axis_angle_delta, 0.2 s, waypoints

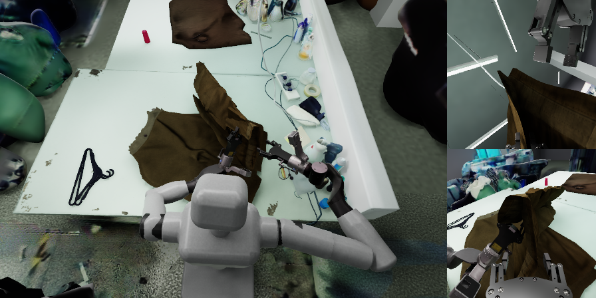R 381 -180 384, 61 75 -27, 74 -66 -14, 60. L 474 -63 368, 68 -32 66, 28 -72 -64, 16. Camera -149 -1 1288, 49 1 -87, 5 -100 2

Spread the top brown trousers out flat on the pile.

right position: 0.9 0.3 -3.0; rotation: 0.07 -0.99 0.10 4.6; gripper: 6.3
left position: 0.0 0.0 0.0; gripper: 0.0
